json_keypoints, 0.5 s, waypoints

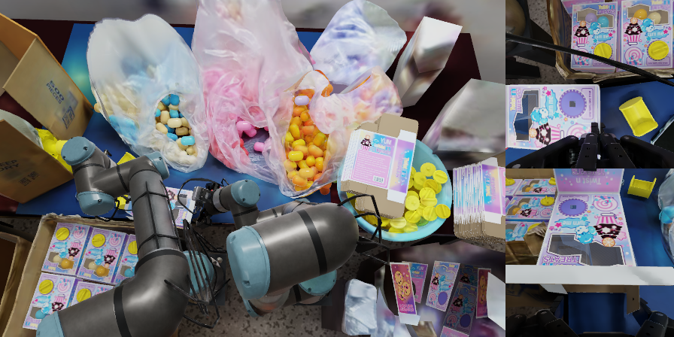R 231 187 31, 10 55 -83, 99 -17 0, 87. L 253 386 112, -4 -15 -99, 18 97 -15, 2. Camera -103 0 1209, 38 0 -93, 0 -100 0
{"right": {"points": [219.4, 120.3, 130.2, 178.3, 196.0, 31.0, 283.7, 177.6, 31.0]}, "left": {"points": [258.4, 404.4, 230.6, 255.1, 397.3, 110.3, 251.2, 375.7, 113.7]}}

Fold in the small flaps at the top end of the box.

{"right": {"points": [207.3, 122.4, 128.3, 177.6, 195.8, 28.9, 260.0, 181.3, 28.7]}, "left": {"points": [258.4, 404.4, 230.4, 255.0, 396.8, 110.2, 251.3, 376.2, 113.5]}}
